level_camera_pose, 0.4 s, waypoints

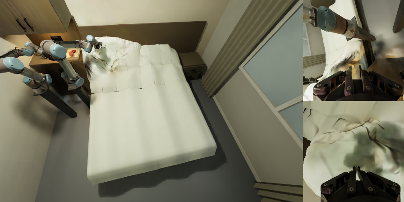R -680 1094 1524, 0 79 61, -79 37 -48, 10. L -1182 1139 1269, 63 77 8, -78 62 8, 27. Camera 1695, 4 86 51, 100 -5 0
R330774631500579561421537452010 L204785567563577508422562508027

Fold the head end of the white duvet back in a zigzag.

R337755598501577564420539455000 L220801572578561491440579512007
